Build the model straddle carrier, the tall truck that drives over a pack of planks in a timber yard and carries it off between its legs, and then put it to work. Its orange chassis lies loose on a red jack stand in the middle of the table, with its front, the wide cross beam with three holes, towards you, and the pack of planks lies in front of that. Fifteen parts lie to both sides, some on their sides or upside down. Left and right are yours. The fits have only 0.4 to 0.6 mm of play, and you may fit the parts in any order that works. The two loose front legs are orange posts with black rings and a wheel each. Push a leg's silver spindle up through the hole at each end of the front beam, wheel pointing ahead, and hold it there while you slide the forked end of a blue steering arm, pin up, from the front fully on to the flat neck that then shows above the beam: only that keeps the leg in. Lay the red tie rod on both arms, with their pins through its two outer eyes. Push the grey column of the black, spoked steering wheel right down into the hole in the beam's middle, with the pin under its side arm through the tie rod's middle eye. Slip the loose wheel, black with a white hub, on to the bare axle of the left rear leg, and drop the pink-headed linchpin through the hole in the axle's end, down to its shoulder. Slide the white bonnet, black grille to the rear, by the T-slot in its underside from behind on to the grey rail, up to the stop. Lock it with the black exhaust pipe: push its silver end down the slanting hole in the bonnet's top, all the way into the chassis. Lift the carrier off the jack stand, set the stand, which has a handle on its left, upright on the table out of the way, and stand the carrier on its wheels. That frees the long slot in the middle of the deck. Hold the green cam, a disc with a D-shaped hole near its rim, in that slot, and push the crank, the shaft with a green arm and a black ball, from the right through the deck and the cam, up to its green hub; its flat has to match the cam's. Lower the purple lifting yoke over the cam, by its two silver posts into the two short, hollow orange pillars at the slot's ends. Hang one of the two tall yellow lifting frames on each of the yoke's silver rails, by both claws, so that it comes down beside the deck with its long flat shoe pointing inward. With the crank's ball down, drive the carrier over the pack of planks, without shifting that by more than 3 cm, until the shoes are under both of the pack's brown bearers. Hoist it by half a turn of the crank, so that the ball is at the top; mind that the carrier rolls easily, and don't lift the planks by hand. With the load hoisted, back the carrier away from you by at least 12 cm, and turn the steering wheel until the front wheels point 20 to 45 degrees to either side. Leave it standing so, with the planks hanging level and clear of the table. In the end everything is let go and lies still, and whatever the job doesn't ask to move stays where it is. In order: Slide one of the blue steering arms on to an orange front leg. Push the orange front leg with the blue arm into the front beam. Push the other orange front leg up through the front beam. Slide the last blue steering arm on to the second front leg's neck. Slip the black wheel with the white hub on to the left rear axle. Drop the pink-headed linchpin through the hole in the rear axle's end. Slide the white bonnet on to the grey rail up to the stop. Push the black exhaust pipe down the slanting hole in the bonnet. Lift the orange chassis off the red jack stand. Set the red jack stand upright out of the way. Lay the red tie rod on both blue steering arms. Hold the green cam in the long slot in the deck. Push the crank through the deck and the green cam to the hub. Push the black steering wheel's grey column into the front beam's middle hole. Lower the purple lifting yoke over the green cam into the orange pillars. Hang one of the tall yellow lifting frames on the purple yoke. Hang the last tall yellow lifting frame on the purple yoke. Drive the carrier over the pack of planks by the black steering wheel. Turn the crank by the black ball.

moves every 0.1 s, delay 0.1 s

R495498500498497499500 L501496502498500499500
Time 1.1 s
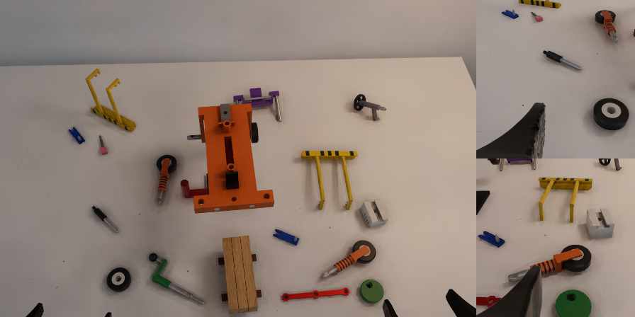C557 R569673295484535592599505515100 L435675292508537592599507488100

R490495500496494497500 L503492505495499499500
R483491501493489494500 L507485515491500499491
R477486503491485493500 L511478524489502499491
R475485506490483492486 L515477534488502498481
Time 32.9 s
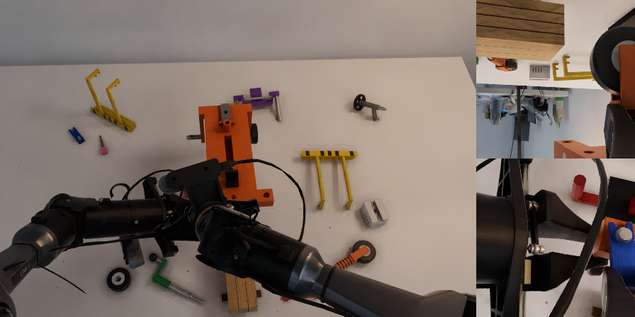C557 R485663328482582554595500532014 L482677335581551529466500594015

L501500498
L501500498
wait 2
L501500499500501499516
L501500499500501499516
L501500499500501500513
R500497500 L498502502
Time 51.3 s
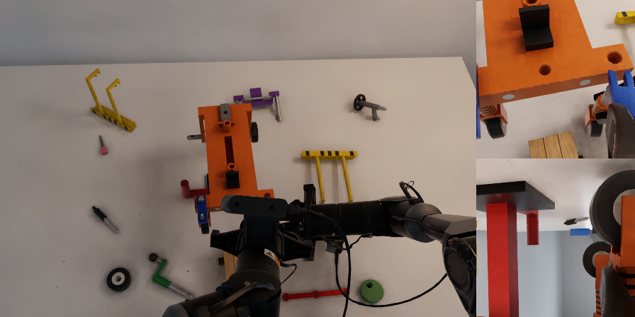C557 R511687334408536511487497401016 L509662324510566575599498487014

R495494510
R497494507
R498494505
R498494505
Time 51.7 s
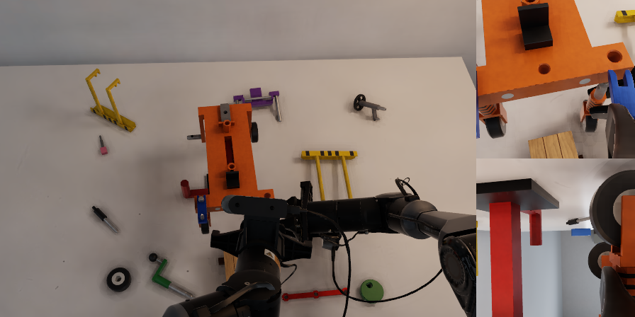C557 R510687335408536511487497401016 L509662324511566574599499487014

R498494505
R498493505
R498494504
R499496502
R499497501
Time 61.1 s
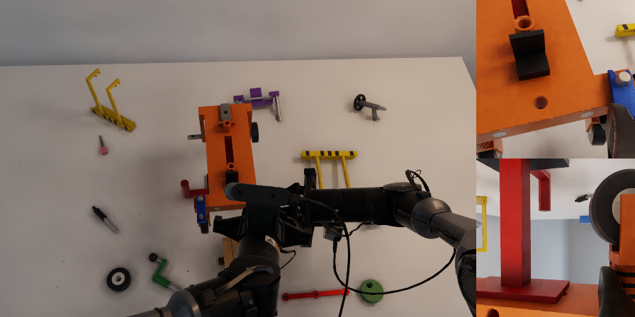C557 R510675336407534515484499401023 L510663331512563577599500485014

R501504503
R501505504
R501505503
R502504503
R507502503
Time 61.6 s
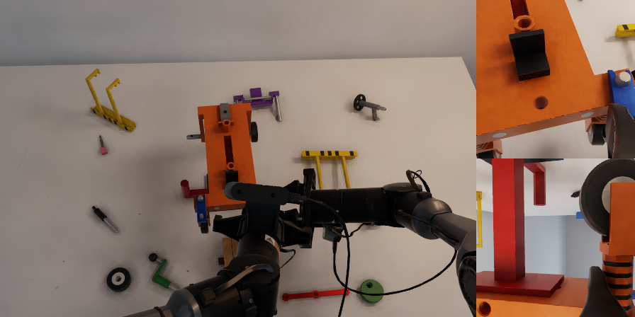C557 R509675335407533514484499401030 L510663331512563577599499485014

R510500502
R510500501
R511498500 L501499499500498499490
R511496499 L501499499500496500490
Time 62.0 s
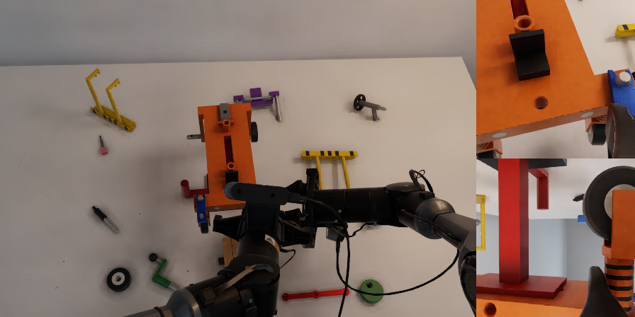C557 R511675336407534515484499401030 L510663331512563577599499485014

R511495498 L501499500500494500490
R508495498 L501499499500495500490
R505496498 L501500499500494499490
R503497499 L501500499500492499490
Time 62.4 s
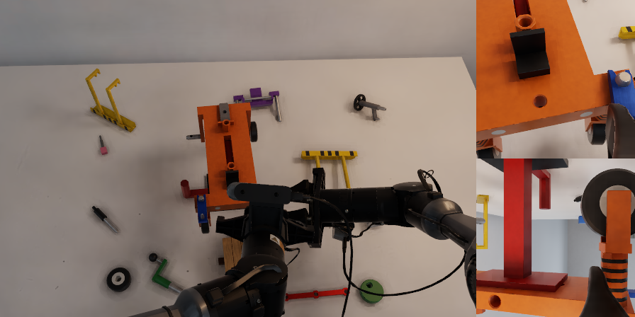C557 R514675336407535515484500401030 L510663331509563577599500489014

R503498499 L501499499500490499490
R503498500 L500499499500489500490
R502498500 L500499499500489500490
L500499499499489500490
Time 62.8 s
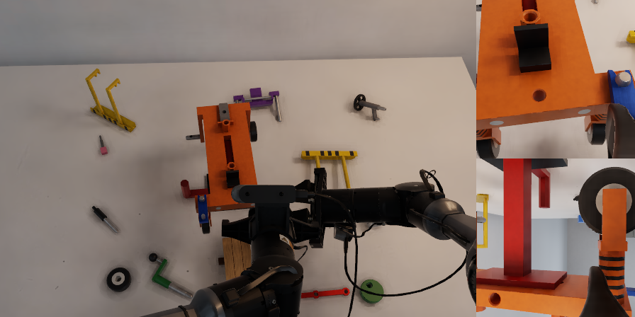C557 R514674336407534515484500401030 L511663332502563578600499499014

L500499499499489499490
L500499499500489500490
L499500499500492500490
L498500499500496500490
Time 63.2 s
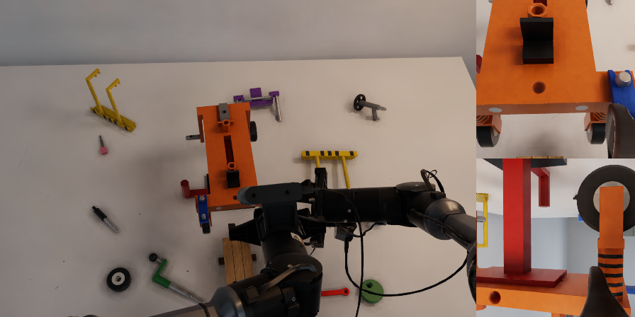C557 R514674335407534515484499401030 L512663332494563577600499509014

L498500499
L498500499
L498500499
L498500499
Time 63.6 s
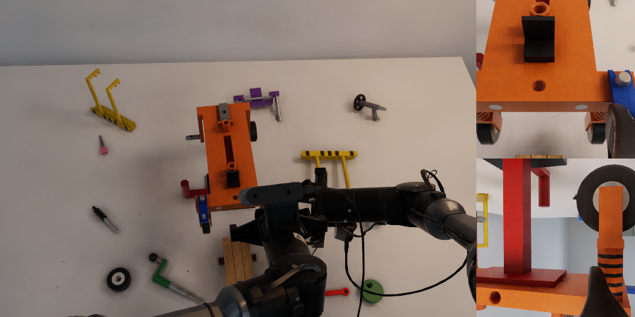C557 R514674335407534515484499401030 L512663332492563577599499511014

L498500499
L498500499
hold
hold
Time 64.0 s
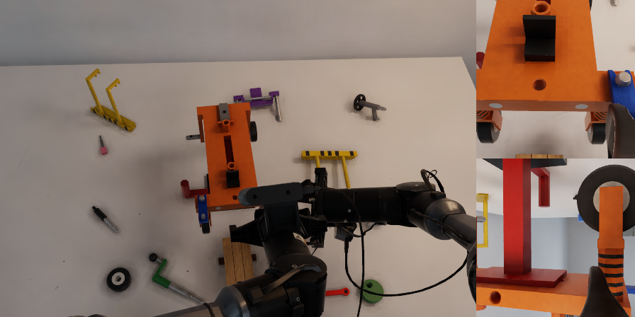C557 R514674335407534515484499401030 L512663332492563577599499511014

hold
hold
R503500500503500498500 L500500500500500500514
R506500500506500496500 L500500500500500500512
R509500500509499494500 L501494494500500500509
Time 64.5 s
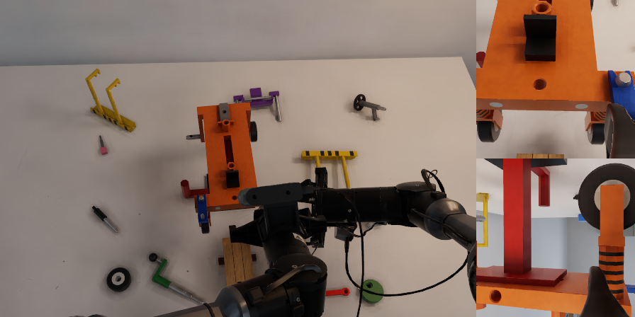C557 R515673335407534515484500401030 L511663331491563577599499512020

R510501500512499493500 L503489487
R511502500514498491500 L502486480500503497500
R511502501515498491500 L501483477500506494500
R511502501515498491500 L488490475499509494513
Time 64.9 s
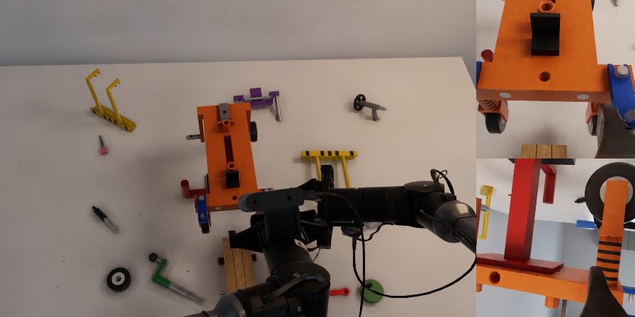C557 R517672335409537517487513402030 L511660328492563577599499511024

R511502501515498491500 L478498474497511494513
R510503501513498492500 L479503477497511495507
R510502502513498492500 L477509482496509497511
R510502502513497492500 L474515487495506500511
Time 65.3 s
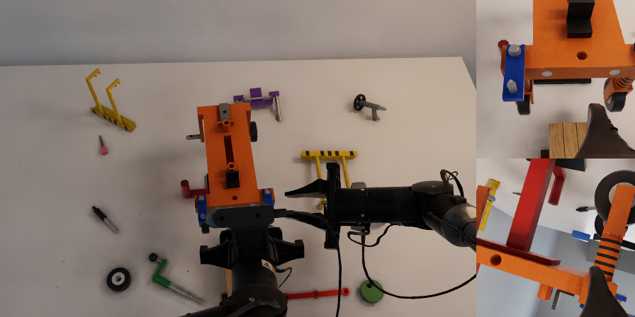C557 R520672335411541520491528405030 L502659320500565576600496504039

R510502503514497492500 L469518490494505502506
R507502502510498494500 L480513494496504501500
R507502503511498494500 L479514495495503501509
R508502503512498493500 L476517496495502501509
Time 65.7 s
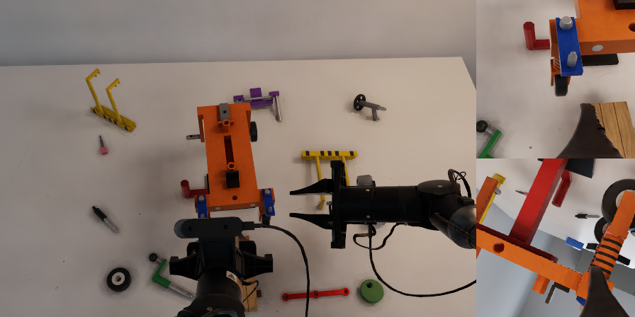C557 R522671335413543522497540409030 L492663317500568573600498502049

R509502503514497492500 L470522495494502502500
R507502503510498494500 L480516496495501501500
R507502503511498494500 L480516496495500500509
R508501503512498493500 L476518496494499499509
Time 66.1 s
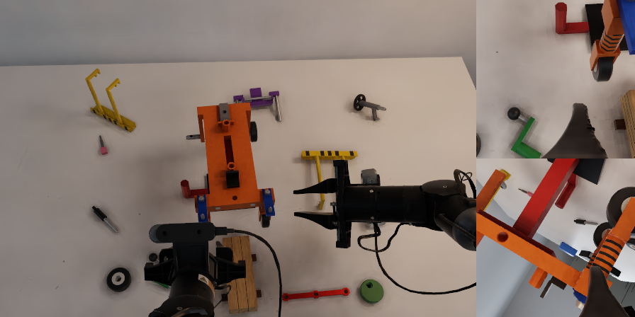C557 R524670336414545525502551414030 L482669315497572570600502503057

R509501504514497492500 L470523494493499499500
R507501504511498494500 L480517496494500499500
R507502504511498494500 L480517495494499498505
R507501504512497493500 L477519494494497497505
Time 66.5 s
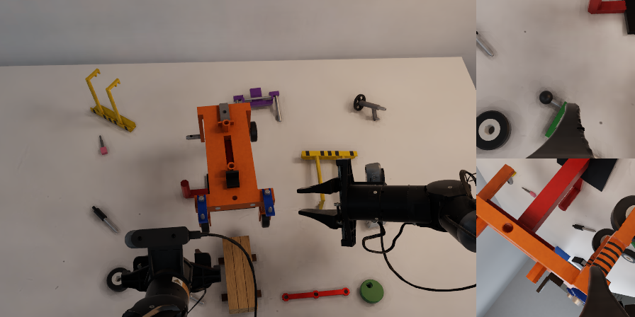C557 R526670336416546527508560421030 L472674314493576565600503507064

R508500505514497492500 L471523492493496496500
R507501504511498494500 L480517494495497497500
R507501504511498494500 L481517494495496496500
R507501504512497493500 L477518493494495495500
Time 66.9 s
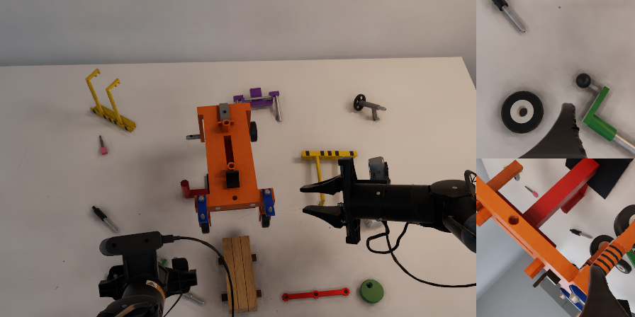C557 R528669337417547529514569429030 L462680312490580559599502513067

R508500505514497492500 L471522492493493495500
R507501505511498493500 L481516493495496496500
R507501505511498493500 L481516493495495497500
R508500505512498493500 L476517493495494497500
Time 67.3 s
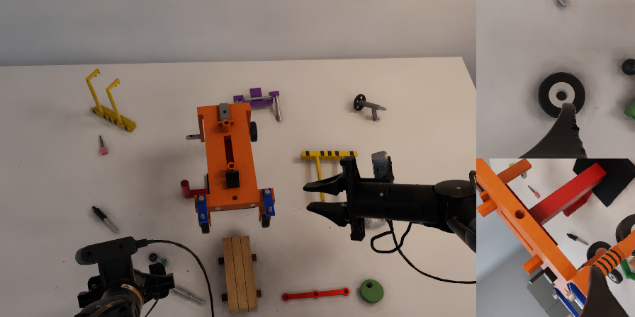C557 R529668338418548532520576438030 L453686309487584553598501522067

R509499505514497492500 L469520491494492498500
R507500504511498493500 L480515493495495498500
R508500505513497492500 L494508497498499498500
R510499506516496490500 L503503500500501497500
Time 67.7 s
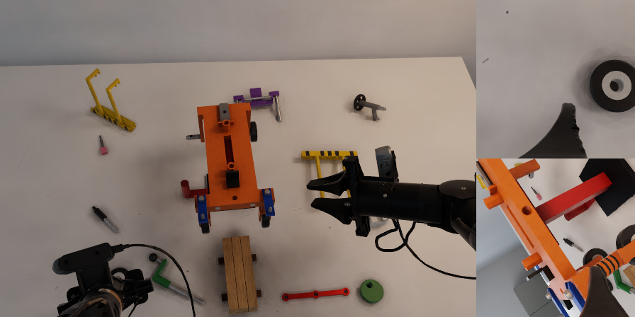C557 R531667339420548535526581448030 L443691306482586547595503531067

R512498507520495488500 L505501501500502497500
R513496508521495487500 L505501501500502498500
R513496508521495486500 L505501501500502498500
R514495508521495486500 L504501501
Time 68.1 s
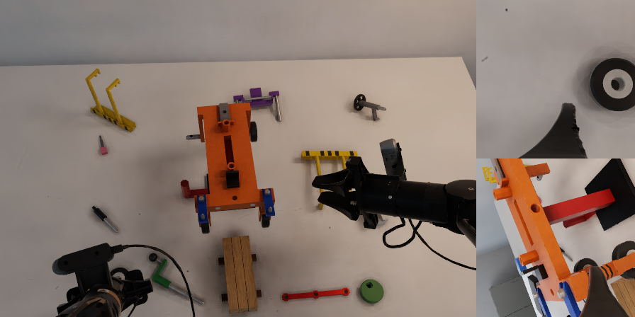C557 R534665340422549539537587466030 L443691306483587547595502530067

R514494508522495485500 L503501500
R515493508522495485500
R515493508521495486500
R514494507518496487500
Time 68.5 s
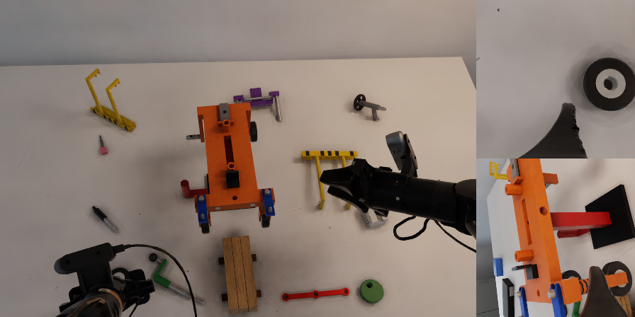C557 R537662342426549546550586489030 L444691307485587547596501529067

R512495506515497489500
R510495506513497490500
R509496506511498491500
R509495506511498492500
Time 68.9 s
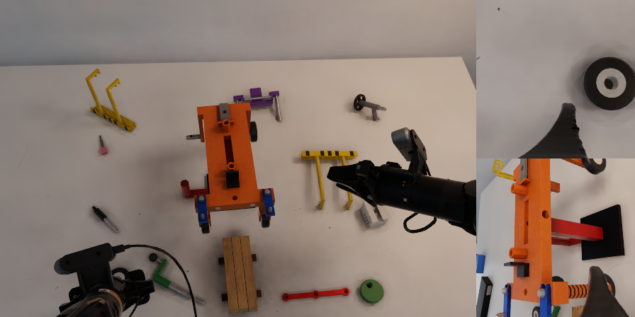C557 R540660343428548549558582504030 L444691306485587547596501529067

R510494507511498492500
R509495506510499493500
R506496505507499495500
R504497505505500497500
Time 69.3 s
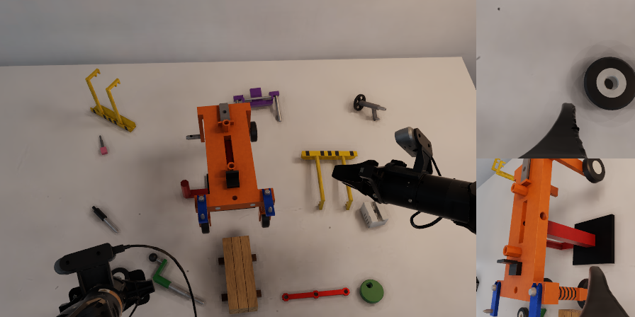C557 R542659344429548551562578513030 L444691306485587547596501529067

R503498505503501498500
R502498504503501498500
R502498504502501498500
R502498504
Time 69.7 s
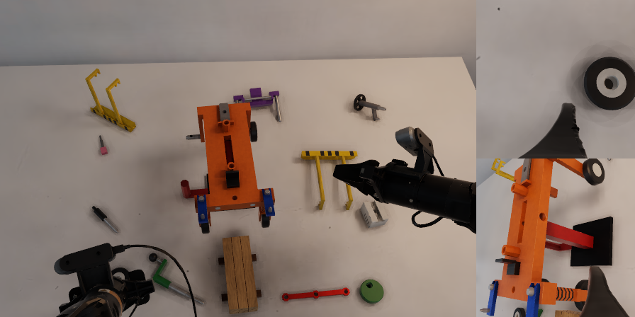C557 R543659344430548552563576514030 L444691306485587547596501529067

R501498503
R500499502
hold
hold
